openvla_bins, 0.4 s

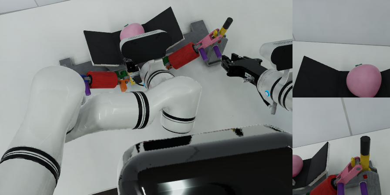R 201 -91 877, -39 -42 82, 92 -18 35, 21. L -16 -103 903, -23 -38 90, 95 -29 12, 43. Camera 922, 0 -37 -93

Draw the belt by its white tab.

128 128 128 128 128 128 99 125 123 137 128 128 128 204
